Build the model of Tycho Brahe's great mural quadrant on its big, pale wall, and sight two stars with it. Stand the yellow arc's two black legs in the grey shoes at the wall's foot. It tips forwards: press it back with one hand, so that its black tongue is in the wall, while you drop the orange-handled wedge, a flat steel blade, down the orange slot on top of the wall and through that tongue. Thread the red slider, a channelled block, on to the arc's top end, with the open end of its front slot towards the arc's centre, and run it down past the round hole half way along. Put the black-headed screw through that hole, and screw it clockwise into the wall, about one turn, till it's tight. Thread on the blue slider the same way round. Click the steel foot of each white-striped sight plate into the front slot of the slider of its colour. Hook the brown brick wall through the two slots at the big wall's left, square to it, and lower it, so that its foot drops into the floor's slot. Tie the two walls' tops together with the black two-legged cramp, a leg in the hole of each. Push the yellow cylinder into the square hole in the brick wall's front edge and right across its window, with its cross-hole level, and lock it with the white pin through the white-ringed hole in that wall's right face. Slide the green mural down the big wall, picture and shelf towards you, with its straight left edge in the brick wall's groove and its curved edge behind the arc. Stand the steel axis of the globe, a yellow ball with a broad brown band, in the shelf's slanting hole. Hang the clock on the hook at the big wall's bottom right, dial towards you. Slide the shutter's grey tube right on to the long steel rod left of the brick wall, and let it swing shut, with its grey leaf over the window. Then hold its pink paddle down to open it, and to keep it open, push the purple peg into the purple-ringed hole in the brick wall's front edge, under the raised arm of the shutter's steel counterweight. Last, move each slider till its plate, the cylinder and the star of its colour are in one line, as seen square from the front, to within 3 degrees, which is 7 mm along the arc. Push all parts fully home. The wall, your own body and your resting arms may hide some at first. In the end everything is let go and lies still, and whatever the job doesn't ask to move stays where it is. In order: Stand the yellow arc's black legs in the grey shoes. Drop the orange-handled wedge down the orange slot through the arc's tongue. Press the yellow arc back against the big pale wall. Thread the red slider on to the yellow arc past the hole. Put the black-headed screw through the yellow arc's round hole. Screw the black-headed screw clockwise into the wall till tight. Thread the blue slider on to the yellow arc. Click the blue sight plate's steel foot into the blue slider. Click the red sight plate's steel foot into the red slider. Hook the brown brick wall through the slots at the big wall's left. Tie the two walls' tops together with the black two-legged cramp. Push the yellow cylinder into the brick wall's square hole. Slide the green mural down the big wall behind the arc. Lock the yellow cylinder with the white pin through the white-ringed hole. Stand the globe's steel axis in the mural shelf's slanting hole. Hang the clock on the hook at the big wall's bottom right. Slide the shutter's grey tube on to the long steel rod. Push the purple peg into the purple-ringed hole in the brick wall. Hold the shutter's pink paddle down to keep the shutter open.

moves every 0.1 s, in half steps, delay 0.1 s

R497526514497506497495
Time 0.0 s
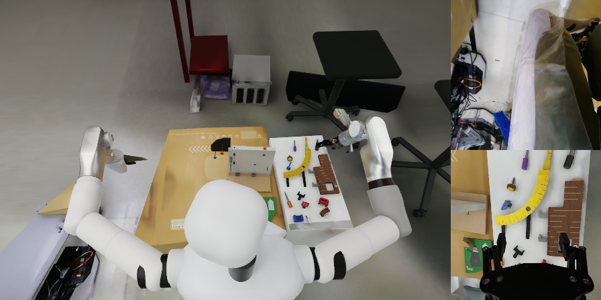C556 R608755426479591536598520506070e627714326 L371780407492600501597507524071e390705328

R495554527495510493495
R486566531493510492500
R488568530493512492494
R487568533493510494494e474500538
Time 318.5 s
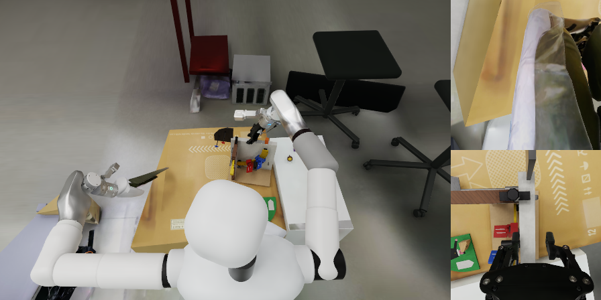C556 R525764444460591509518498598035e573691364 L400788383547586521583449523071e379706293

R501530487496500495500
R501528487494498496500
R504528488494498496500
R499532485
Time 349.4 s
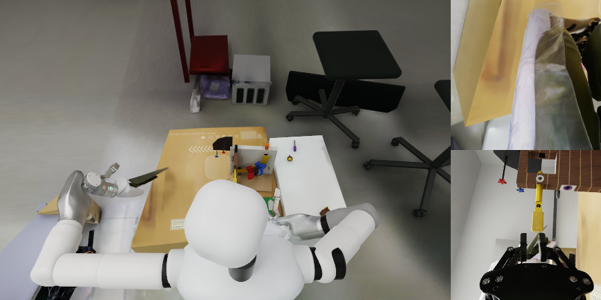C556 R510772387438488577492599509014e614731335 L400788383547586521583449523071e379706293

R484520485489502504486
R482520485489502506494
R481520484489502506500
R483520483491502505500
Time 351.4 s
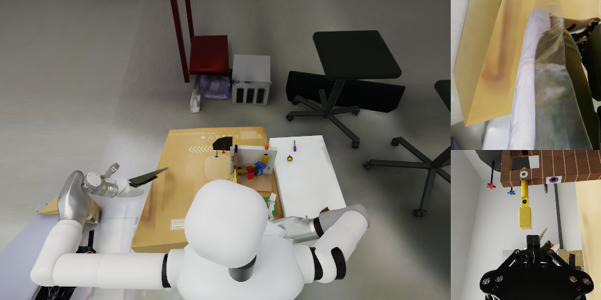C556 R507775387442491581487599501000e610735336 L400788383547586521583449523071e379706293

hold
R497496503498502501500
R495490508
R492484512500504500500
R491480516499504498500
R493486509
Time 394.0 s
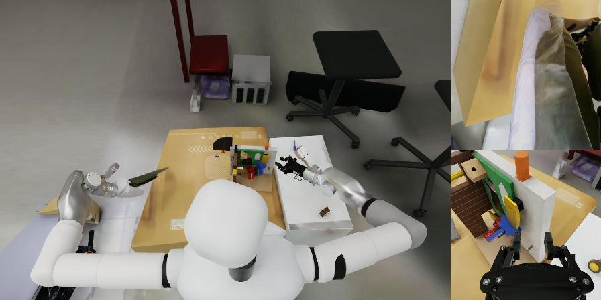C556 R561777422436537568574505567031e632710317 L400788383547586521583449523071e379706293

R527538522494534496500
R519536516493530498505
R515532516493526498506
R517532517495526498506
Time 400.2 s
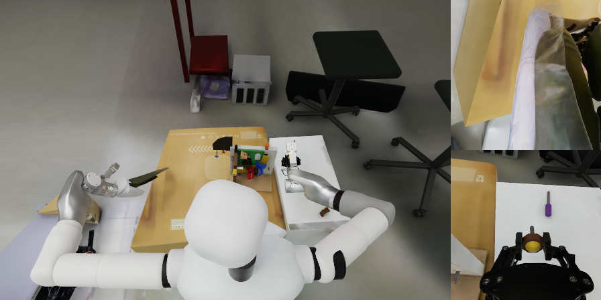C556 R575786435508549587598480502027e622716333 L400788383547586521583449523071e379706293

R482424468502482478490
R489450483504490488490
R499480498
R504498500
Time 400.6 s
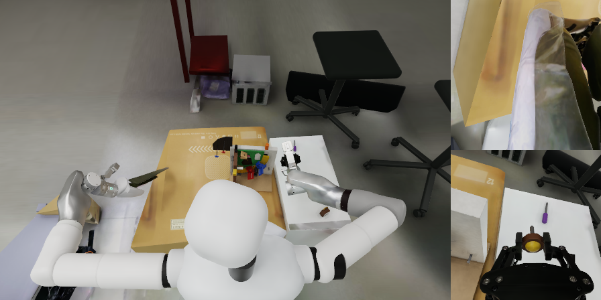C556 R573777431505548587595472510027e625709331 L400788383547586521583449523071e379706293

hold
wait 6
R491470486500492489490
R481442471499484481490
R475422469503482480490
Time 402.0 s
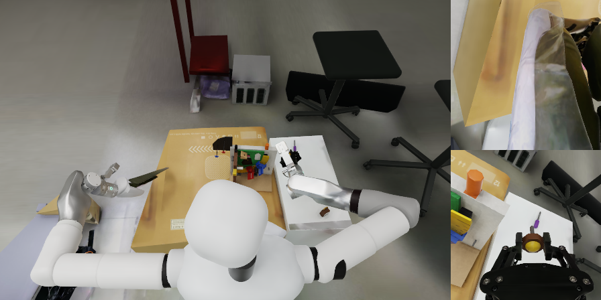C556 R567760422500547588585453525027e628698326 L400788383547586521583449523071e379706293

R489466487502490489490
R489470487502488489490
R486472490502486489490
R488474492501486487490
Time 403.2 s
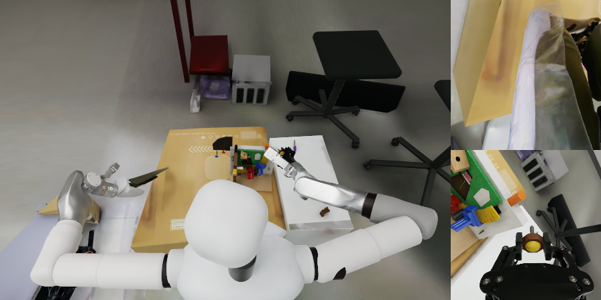C556 R556749416479550584552433553026e632692316 L400788383547586521583449523071e379706293

R484490502503474484490e506506487
R484492504501474485490
R481494505501472485490
R479496508500470483490
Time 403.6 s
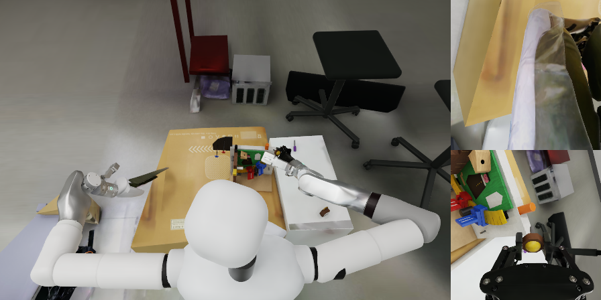C556 R552749415467553578531428562026e633692315 L400788383547586521583449523071e379706293

R478494508502470482490
R476496511502468482490
R474500510500466483490
R476502511500466483490
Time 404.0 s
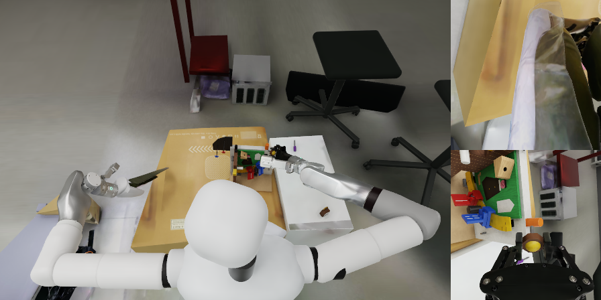C556 R547749416456559568506426567026e631690318 L400788383547586521583449523071e379706293

R474504512502466482490
R479504512501470485490
R480506510500474487490
R482504509501476487490
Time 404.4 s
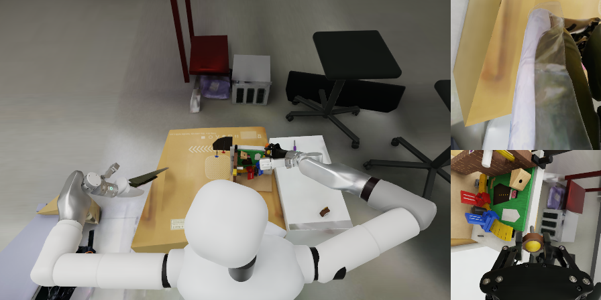C556 R542751417448564557483427566026e628687323 L400788383547586521583449523071e379706293

R481506507501476485490
R480504510500476487490
R480504510500474487490
R482506509501474487490
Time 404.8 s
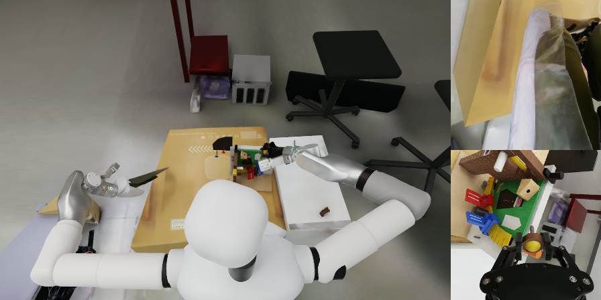C556 R538752418445569547465430562026e624683329 L400788383547586521583449523071e379706293

R480506510501476487490
R479508508499476485490
R479508508499474485490
R481508507500474487490e470494533
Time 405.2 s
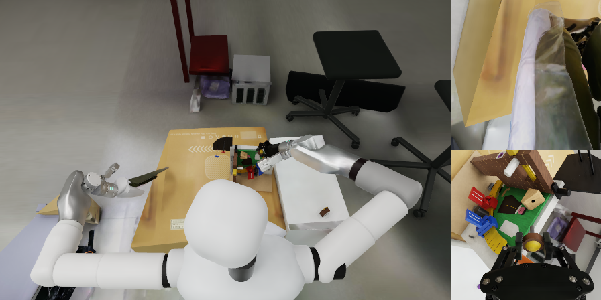C556 R534754419444574536447434554026e619680336 L400788383547586521583449523071e379706293

R481508507500476487490e470496533
R476508509499472485490
R472508511500468483490
R474512510501472485490
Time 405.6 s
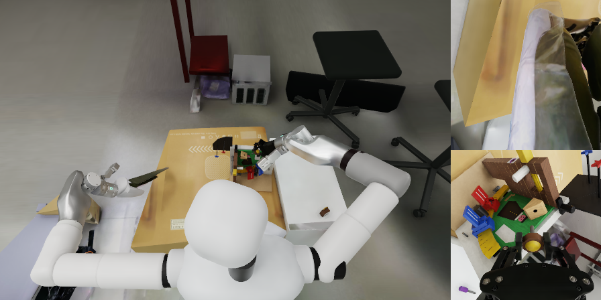C556 R530755421446580525431441541026e612678342 L400788383547586521583449523071e379706293

R478516508500478487490
R480516510499484492490
R484512508500490494490
R491510505500494496490
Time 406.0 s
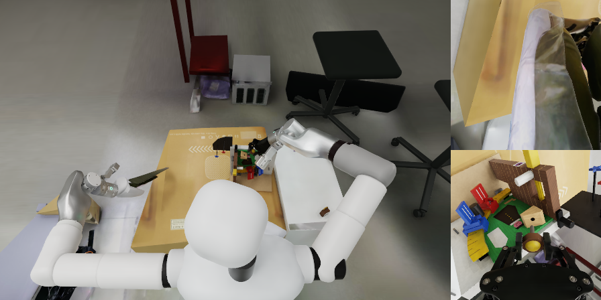C556 R527758422448584518423445533026e604677348 L400788383547586521583449523071e379706293

R491508505
R494510507
R491510505e496516508
R492510507e496516508
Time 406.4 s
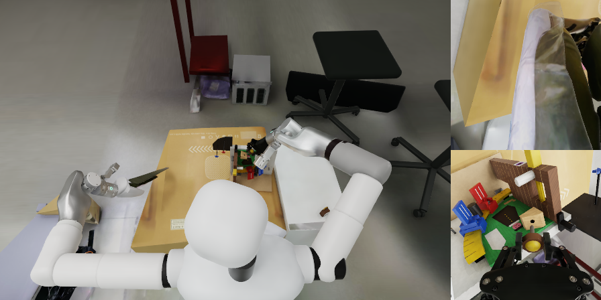C556 R526759423449584517422446532027e602678350 L400788383547586521583449523071e379706293

R489508506
R494504507
R493500503
R494498502
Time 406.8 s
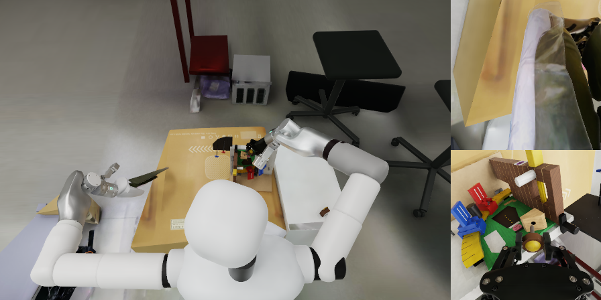C556 R525761424449584517422446532027e602679351 L400788383547586521583449523071e379706293

R496498501
R496500501
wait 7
R498500501
R498502501
R496504501
R496506501499500503490
R496508500
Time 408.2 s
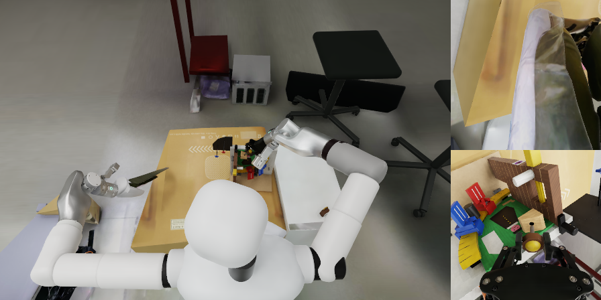C556 R524761424448584517422446531027e601680351 L400788383547586521583449523071e379706293

R496510500
R494508500
R491508499
R494506500
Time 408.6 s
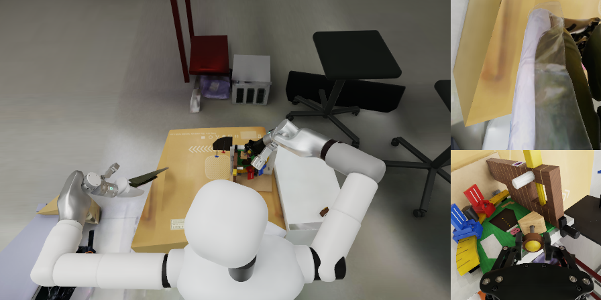C556 R523763424448584517422445532027e601681352 L400788383547586521583449523071e379706293

R497502499
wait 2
R497502499
R494506500
R492510501
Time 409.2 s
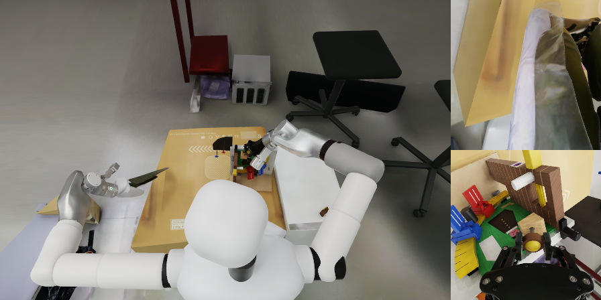C556 R522764425448584517422445532027e600681352 L400788383547586521583449523071e379706293

R492512501
R496506500
hold
hold
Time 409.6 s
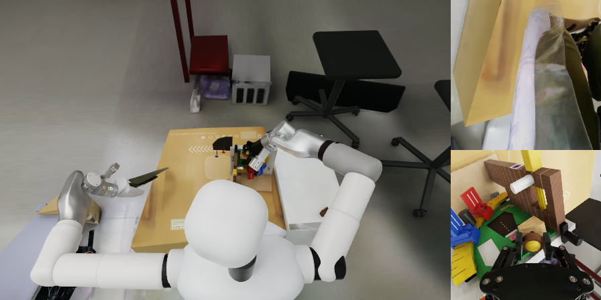C556 R521765425448584517423445532027e600682353 L400788383547586521583449523071e379706293

hold
R500502500500500500515
R500502500500500500515
R500500500500500500513
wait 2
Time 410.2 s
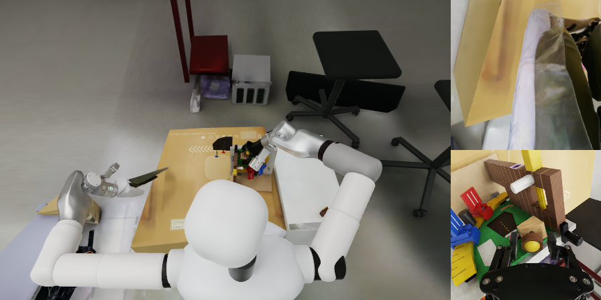C556 R521765425448584517423445532040e600681352 L400788383547586521583449523071e379706293

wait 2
R517474494
R534448489
R556448490
R567464486
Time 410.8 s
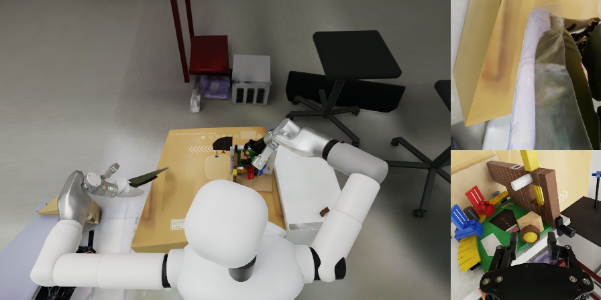C556 R526758423447583517423445531040e604679349 L400788383547586521583449523071e379706293

R557480487
R559484486500502500508
R568488481500500500508
R575488483502502499506
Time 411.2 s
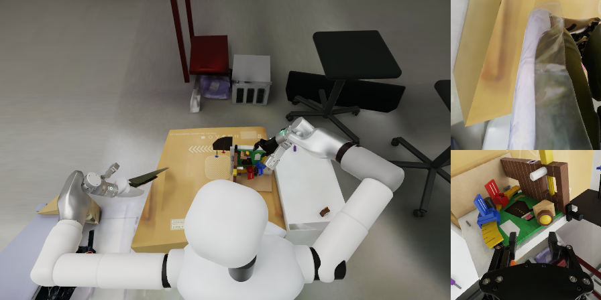C556 R538755419448584516422445531046e611677342 L400788383547586521583449523071e379706293

R553492489
R543492488500502500505
R540494487500500500505e527516475
R540494492e528520477
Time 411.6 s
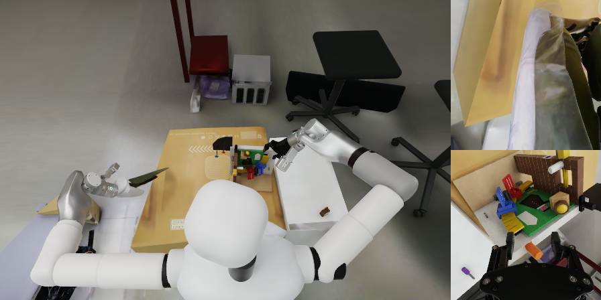C556 R548753416449584517422446531051e617677337 L400788383547586521583449523071e379706293

R529496491
R524498491
R521496494
R518496497
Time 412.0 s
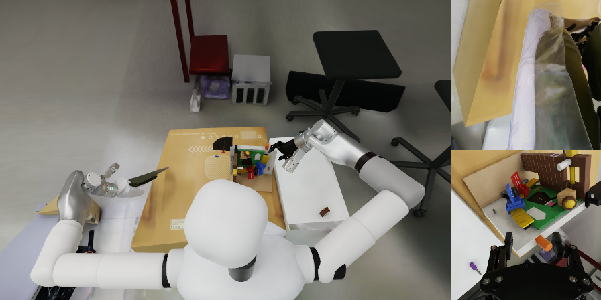C556 R553752415448584517422445531052e620679333 L400788383547586521583449523071e379706293

R516498496
R516498496
R516500496
R516500496e510514492
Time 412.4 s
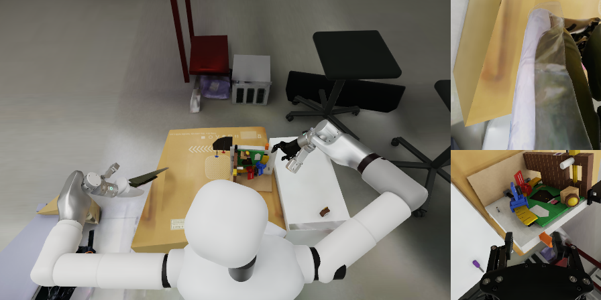C556 R555752414448584517423445531052e622680332 L400788383547586521583449523071e379706293

R512500498e509514495
R504500499
hold
hold
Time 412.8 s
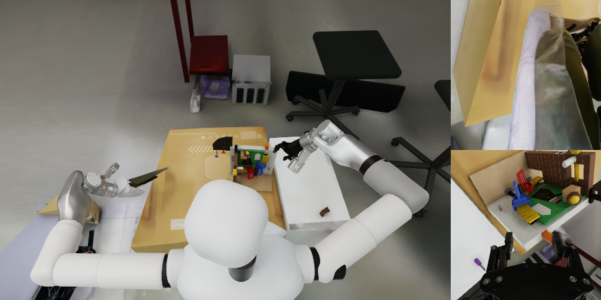C556 R557752414448584517422445531052e622681331 L400788383547586521583449523071e379706293

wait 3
R497502499e500502500
R490502497499500503500e499504503
R482506496498500505500e498508505
R472508493496498508500e499514509
R464512490495498510500e498518511
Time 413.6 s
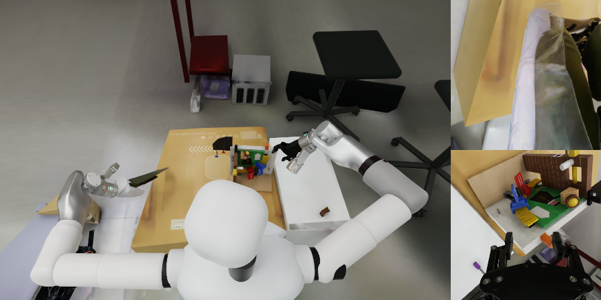C556 R554753413445582516424443532052e622683332 L400788383547586521583449523071e379706293

R455512487492498514500e498524511
R447514484490498514500e497528514
R442516481491498516500e497532514
R437516481490498519500e497538514
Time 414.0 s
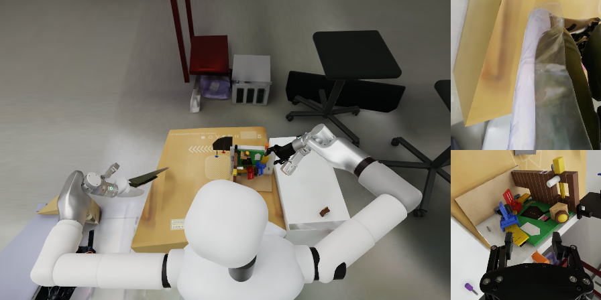C556 R544755410437577511430438535052e622689334 L400788383547586521583449523071e379706293

R433514476489500521500e497542514
R431512475488500524500e498546511
R432510472486502525500e497552510
R433508474485504527500e496556506
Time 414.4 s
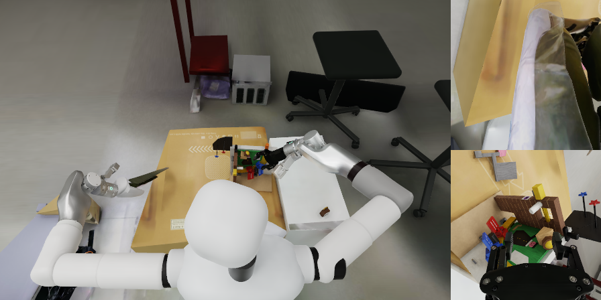C556 R531757406425566506441430541052e622698336 L400788383547586521583449523071e379706293

R434504471481504530500e497558503
R438502472481506529500e496562500
R443500474479508529500e495566493
R450496476478510532500e498568488
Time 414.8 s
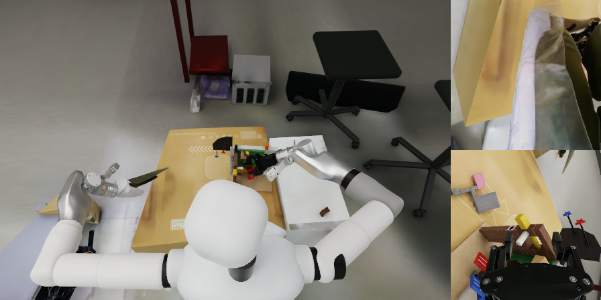C556 R518757401413550502459426553052e621710335 L400788383547586521583449523071e379706293

R461496481478512532500e497568480
R469494486478514532500e497568474
R479494491475516531500e498568467
R492494495473518531500e498566460
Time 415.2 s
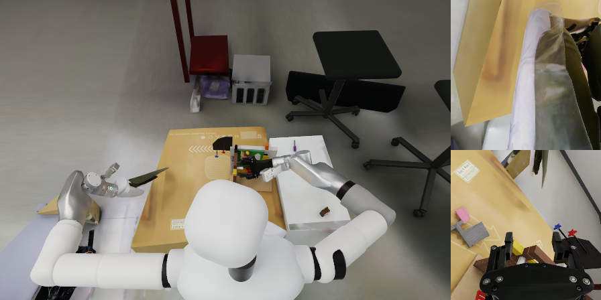C556 R512756398405530505481429568052e621723330 L400788383547586521583449523071e379706293

R504496499473522531500e500562453
R518502502474524529500e501558444
R530506506474526527500e500554438
R541512508471526526500e499550434
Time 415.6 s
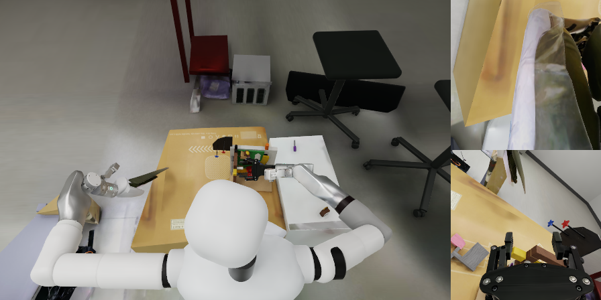C556 R516755399402511518508442581052e621735320 L400788383547586521583449523071e379706293

R552518508472526523500e499544430
R565524508472530521500e500536425
R575528506474532521500e500530421
R584534501474530516500e500522419
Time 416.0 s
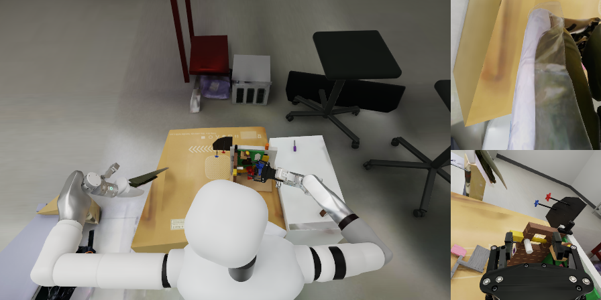C556 R529759401407502537533461586052e621742305 L400788383547586521583449523071e379706293

R591538498473530514500e500514419
R600540493473532514500e501506418
R604544487474530510500e501498418
R606544482477530507500e500490421
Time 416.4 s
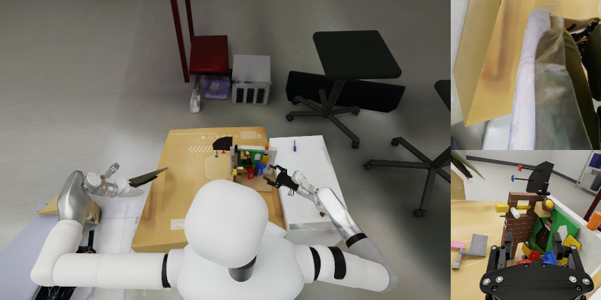C556 R549767400417502556554481582052e622743289 L400788383547586521583449523071e379706293

R609540476479530506500e501484423
R608540468478528504500e500478425
R606538464479526501500e499472430
R605532461480524499500e501468434
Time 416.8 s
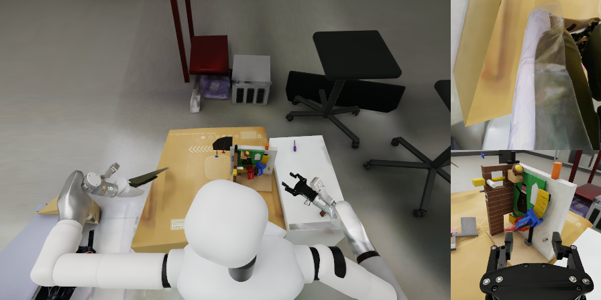C556 R571774394429510570570494571052e622739274 L400788383547586521583449523071e379706293

R602528458480522497500e500462438
R595522456482522496500e501460444
R588518456483520496500e500458449
R584514456485518495500e500458455
